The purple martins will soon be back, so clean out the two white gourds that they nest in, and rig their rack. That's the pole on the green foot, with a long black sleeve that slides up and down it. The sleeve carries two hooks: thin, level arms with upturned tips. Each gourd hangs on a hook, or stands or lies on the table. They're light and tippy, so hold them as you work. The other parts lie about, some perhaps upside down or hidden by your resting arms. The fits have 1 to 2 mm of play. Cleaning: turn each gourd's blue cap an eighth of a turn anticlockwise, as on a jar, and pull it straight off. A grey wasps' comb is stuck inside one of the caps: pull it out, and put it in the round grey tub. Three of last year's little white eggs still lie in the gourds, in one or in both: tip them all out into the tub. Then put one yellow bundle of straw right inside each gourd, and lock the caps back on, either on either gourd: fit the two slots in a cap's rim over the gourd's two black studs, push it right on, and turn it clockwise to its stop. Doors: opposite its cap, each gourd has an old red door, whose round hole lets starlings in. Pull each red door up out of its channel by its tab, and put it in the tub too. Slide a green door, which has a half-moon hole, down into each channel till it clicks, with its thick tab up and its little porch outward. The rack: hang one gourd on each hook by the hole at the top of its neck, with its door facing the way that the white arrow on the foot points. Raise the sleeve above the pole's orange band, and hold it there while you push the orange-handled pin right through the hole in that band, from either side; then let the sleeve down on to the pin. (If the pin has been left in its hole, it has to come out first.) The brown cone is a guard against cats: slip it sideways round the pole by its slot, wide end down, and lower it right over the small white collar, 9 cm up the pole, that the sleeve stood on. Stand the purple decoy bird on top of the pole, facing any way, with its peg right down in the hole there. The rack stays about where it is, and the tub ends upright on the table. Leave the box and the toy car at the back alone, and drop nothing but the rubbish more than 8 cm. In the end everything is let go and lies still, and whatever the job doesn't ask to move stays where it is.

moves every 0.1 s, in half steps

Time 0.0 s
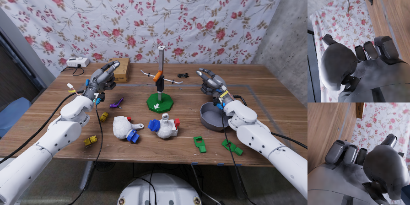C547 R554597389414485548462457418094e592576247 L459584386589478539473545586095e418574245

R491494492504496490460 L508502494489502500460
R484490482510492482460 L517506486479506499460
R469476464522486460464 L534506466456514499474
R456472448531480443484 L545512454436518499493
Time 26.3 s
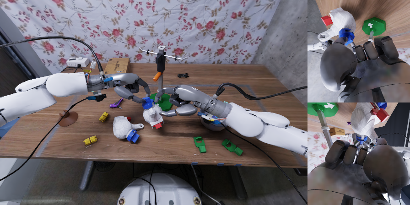C547 R505591328414551493534546418037e612562247 L492594341562572468539507592011e395547255

R479524493506498506500
R472526495503500506500
R473518499
R479514499
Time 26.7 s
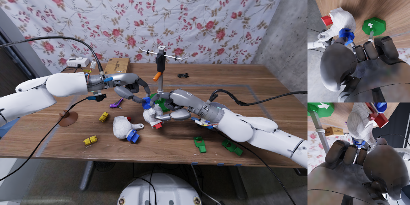C547 R500595326413549494533549419037e608565248 L492594341562572468539507592011e395547255

R483512500
R489508500
R493506501
R497502503
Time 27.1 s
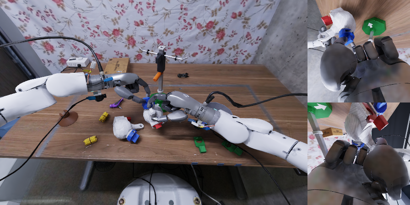C547 R498596326413549494533549419037e606567248 L492594341562572468539507592011e395547255

hold
hold
hold
R499502501500500500460
R500502503500500500460
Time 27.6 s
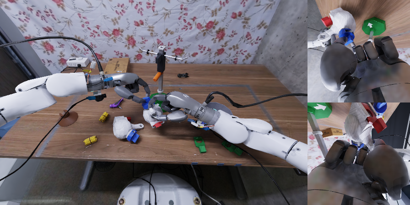C547 R497596326413549494533548419021e606567248 L491594342562572469539507592011e395547255

R500500503500500500483
R501500501501500499483
R501500501500500500483
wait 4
R496502499503508497490 L500500500494486506493
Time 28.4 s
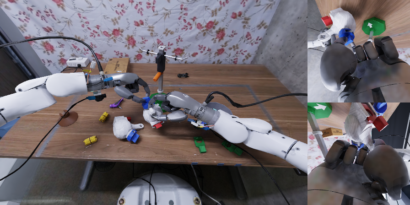C547 R497596327413549495532549419021e606567248 L492594342562572469536508593011e394547255

R493502499507514493490 L500500500489472511493
R490502490508516494490 L500498492487468513493
R490504487508516494490 L500500489486468511493
R489504486506518494490 L501500487485470513493
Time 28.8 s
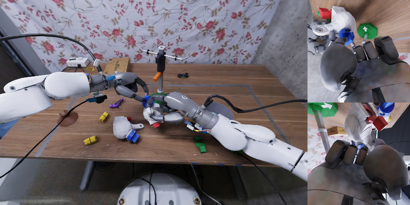C547 R496597327416554508525552419021e608568241 L491594343562575477513519597011e390543249

R489504489506518494490 L501500487485470513493
R489502489507518496490 L503496491487468513493
R490504490507518496490 L504496493487468513493
R493500493503510497490 L506496494493482507493
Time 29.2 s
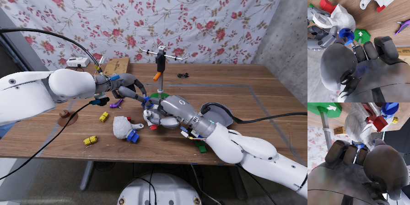C547 R494598326420557520518555418021e609569234 L491594342560578483489529595011e389542249

R499496496 L507494496
R500496500 L504496499
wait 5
L500494500
L497490503
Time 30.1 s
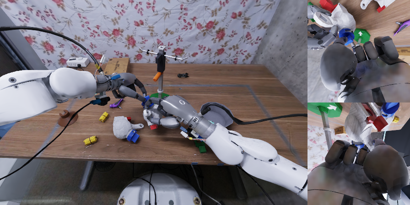C547 R494597326420556521517555418021e609570233 L491593342560579484488529595011e389542249

L496488504
L494486506
L493484507
L494482509
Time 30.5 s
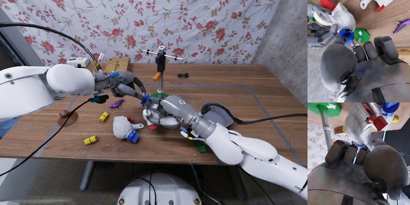C547 R494597326420556521517555419021e609570233 L490592342560578483488530595011e389541249

L494482509
L494482509
L493486507
R499496499 L486488509
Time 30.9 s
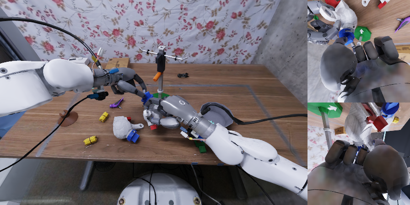C547 R494598326420557521517555418021e609570233 L491588342560578483490529595011e389541250

R499496499 L489484506
R499496499 L489486506499496501494e500504497
R499496499 L490486504e503506497
L494486503
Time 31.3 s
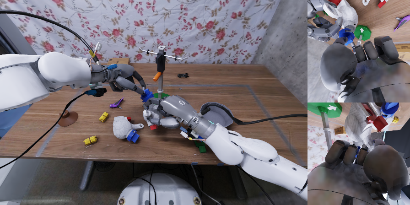C547 R494598326420557521517555418021e609570233 L491585342561578483489530595011e389541250

L497490500499498499494
L496496501
L492502506
L492504506
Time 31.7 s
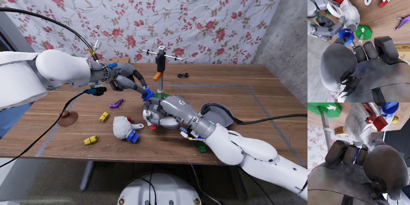C547 R494598326420557521517555418021e609570233 L491583342561577482489530595011e389541250

L492504506
L490504504
L490504504
L492504506
L493502504
L494502503
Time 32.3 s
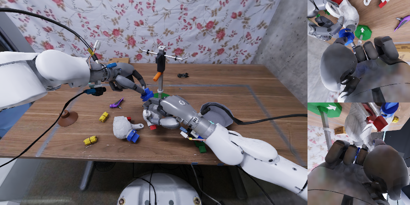C547 R494598326420557521517555418021e609570233 L491584342561577482489531595011e389540249

hold
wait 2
L496500504
L492498509501500501494
L482504519506504506494
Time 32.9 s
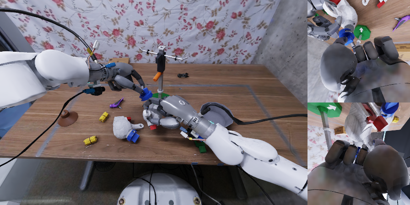C547 R494598326420557521517555418021e609569232 L489584343560578483488530595011e389540249

L475508529511508508494
R541488507479510516490 L476560527526528520494
R579476513455520532490 L482606521538548529494
R606480514442524536490 L483640511539552535494
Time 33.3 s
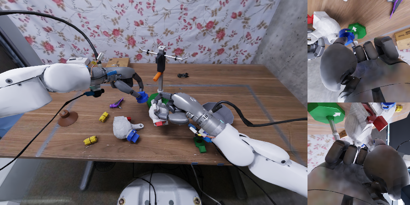C547 R504593329414547518502538408021e613566228 L485596349544589490510507599011e389541250

R610482507438524537490 L483640514540552534494
R613484507440524539490 L492618514533544527494
R612484506441522540490 L494604514526534520494
R613490507444520546490 L502574510516518510494
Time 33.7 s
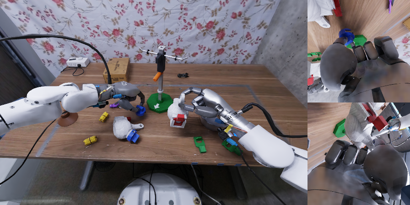C547 R527587333405525518480493402021e621557219 L482619351526597502537489592011e395547255

R615494509450518549490 L504560504504508504494
R617504509455518554490 L506534500
R622512513458518557490 L504518499
R625520513462518561490 L506504500
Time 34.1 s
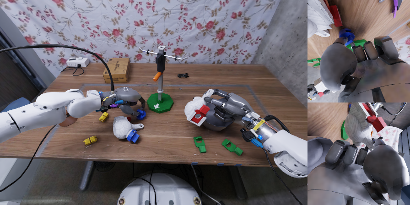C547 R550586336404492527480454413021e624552213 L482626352524597502539488591011e397550256

R626518514467518565490 L504502499
R620520514470518565490 L506500497
R618520514472518565490 L504498499
R585516510479514547490 L504498499
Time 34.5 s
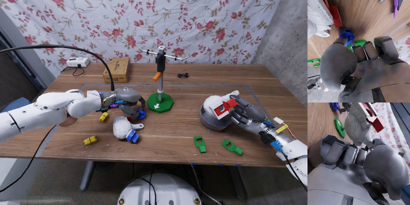C547 R573589339420458543497432427021e623554208 L482626352524597502539488591011e397550257

R558510506488508530490 L504498499
R527502501496502513490 L504500499
R513502501
hold
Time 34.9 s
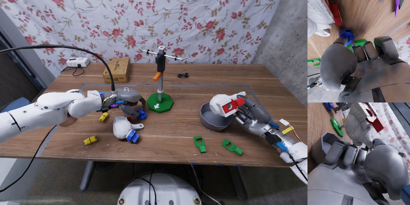C547 R578589340425453546502429430021e622554207 L483626351525597502540488591011e397550257

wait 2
L500504500
L500506500
L500510500
L500510500
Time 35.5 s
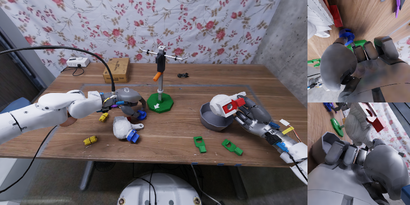C547 R578590340425453546502429430021e622555207 L483627352524597502540488591011e398550257

L500506500
hold
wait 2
R501502499494506506490 L500502500501500499532
R503504500489510509490 L500502500501500499532
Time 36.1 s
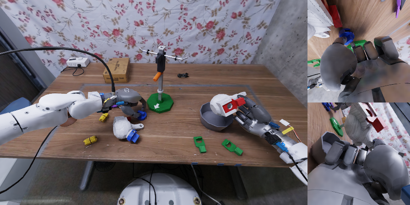C547 R579590340427452549501427431021e622554206 L483627352525597503540487591025e398550257

R503510497476518519490 L499500499500500500522
R506514497466526526490
R500516492462526530490 L496488499
R500516492462526533490 L493478499
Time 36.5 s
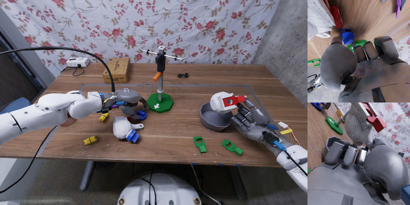C547 R581593341447455572505414450021e622553201 L483626351525597502540488591037e397550256

R501516493462528536490 L487460499500498503500
R501514496465528539490 L483448497
R500514497468526541490 L455432478504488518500
R503514500471524541490 L423428456506476534500
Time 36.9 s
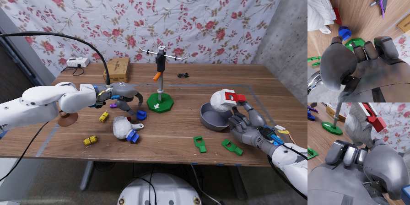C547 R582599339474466590522407471021e619555197 L476616350516599504534490594037e391543252

R504512501472524543490 L414432430503468540500
R506510503474524544490 L413444420500466540500
R504506504479520538490 L417468419500458534500
R504504504485516533490 L419486426502448527500e491500458
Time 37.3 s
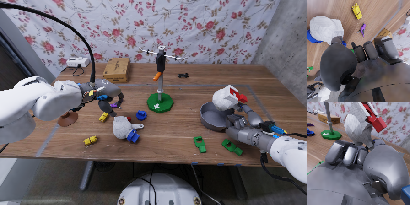C547 R583603339497480598544412483021e614560196 L457606338487599507505494600037e384533241

R501500504492510520490 L427522420496438516500e511556466
R501496504497504509490 L437546419496430507500
R500494503 L445566421496428501500
R499496501 L454574427496432499500
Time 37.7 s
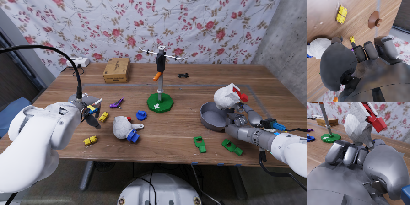C547 R584603340501482598549414484021e612562196 L440612325478598499457492590037e389547237

L471576452496458496500
R497498500 L490570476497484497500e532554461
L493538490e517532466
L496518490
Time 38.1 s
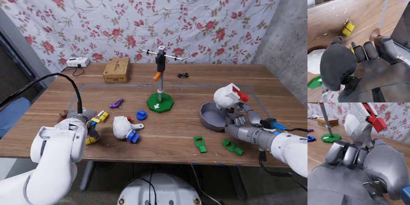C547 R584603340501482598549415484021e612562196 L437622320480598494446494584037e394558233

L499504496
hold
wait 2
L497504500
L496510499
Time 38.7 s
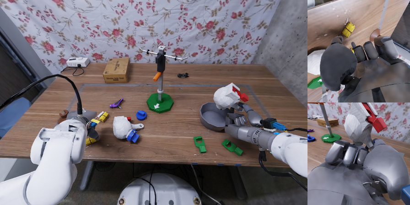C547 R584603340501482598549415484021e612562196 L437622320480598495446493584037e395558232

L494516494500502500500
L493516493e503508469
L491516492497502500500e504510465
L494518492
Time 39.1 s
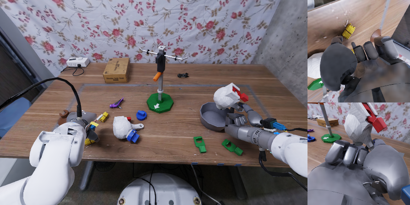C547 R584603340501482598549415484021e612562196 L436625320480598495447494585037e395559228

L496518493
L497516497
L497512497e508512477
L497512497e510514473
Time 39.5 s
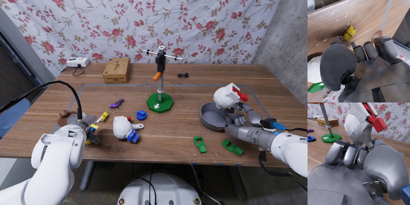C547 R584603340501482598549415484021e612562196 L435627320480598494447494585037e396560226

L497514494
L499514496
L499510499
L499508499
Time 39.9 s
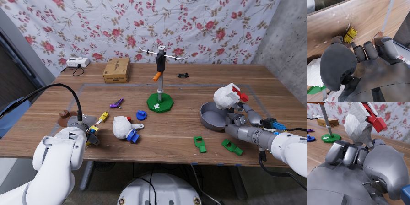C547 R584603340501482598549415484021e612562196 L435629319480598494447494585037e397562223

L499508499e508510480
L499506499e507510482
L500504497
hold
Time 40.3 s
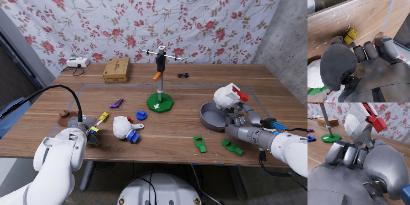C547 R584603340501482598549415484021e612562196 L435630319480598494447494585037e398563222

hold
hold
hold
L500500500500502500462
L500500500500502500462
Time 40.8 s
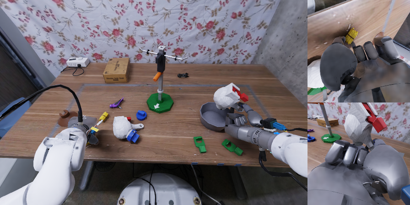C547 R584603340501482598549415484021e612562196 L435630319480598494447494585023e398563221

L500500500500500500482
L500500500500500500482
L500498500500500500482
L500498500
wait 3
R497494500507496493490 L500494500
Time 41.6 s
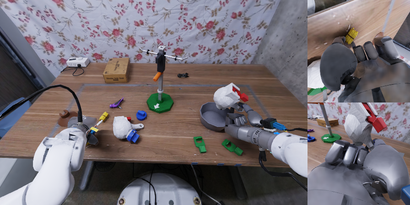C547 R584602340500481598549414483021e613562196 L435630319480598494447494585023e398563221

R497486500513490484490 L500488500
R494480497524480464490 L499470501
R494474497535472447490 L497454503
R484476493539468443490 L500416517489506489490
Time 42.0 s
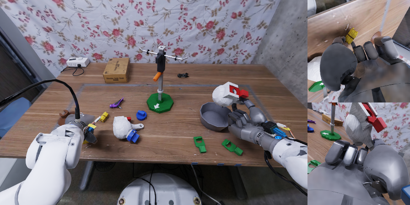C547 R582595341478463590528409470021e616558195 L436625317482598490448499585023e395559223

R480478489540468442490 L502388527474512478490e444420543
R464480485543470442490 L510362552478514465490e448414544
R455484481546474444490 L525362561481510454490
R435488475550474449490 L554380553480508438490
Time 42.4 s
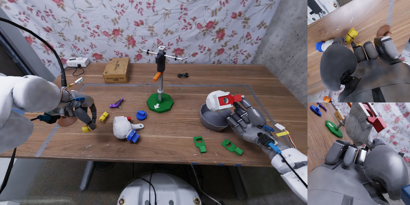C547 R573589337443453567500418442021e618556197 L443605322508595469461532587023e388548231

R422486474555474450490 L567384560484502428490
R411488471557476453490 L578398557482500424490e522524546
R408486471559478454490 L585406553481500422490e525520558
R406486473559478454490 L581408554482500427490
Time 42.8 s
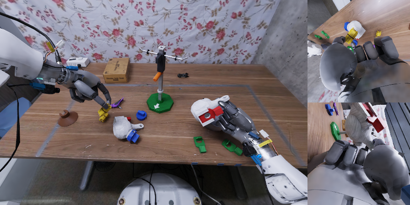C547 R555586329417457535489451414021e611565203 L459586330553572455487559580023e393553239

R406482476559476454490 L587410551481500425490
R408480477560476453490 L599422544482500427490e547538549
R408478477562478454490 L606434537485498429490e551540536
R408478477562476454490 L611456527487492436490
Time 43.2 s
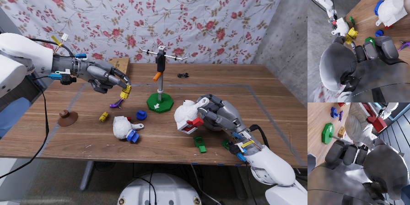C547 R535583322402480504497494400021e605573213 L479572337580533450518567572023e403561247

R408478477560476453490 L619468521488488438490
R414476480558478456490 L632480511491488441490
R421472481558480458490 L634490509492484442490
R458478495535488478490 L606506495492488456490
